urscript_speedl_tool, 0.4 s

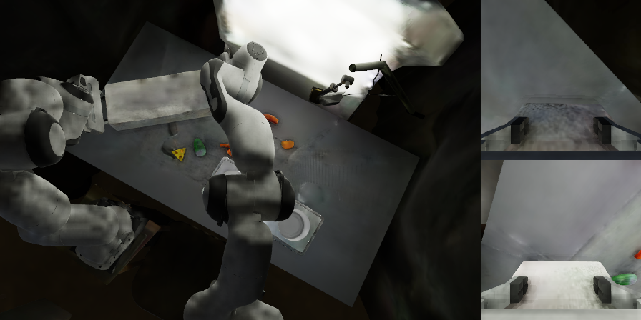R -71 1250 490, -42 90 -7, 15 -1 -99, 78. L -486 1260 418, 39 92 8, -19 0 98, 77. Camera 1340, 0 98 18, 100 0 0

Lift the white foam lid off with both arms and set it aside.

speedl(in_tool([0.016, -0.001, 0.036, 0.00, 0.00, 0.00]), a=5) # right
rq_move(0) # right
speedl(in_tool([0.016, 0.003, 0.037, 0.01, 0.01, 0.00]), a=5) # left
rq_move(2) # left
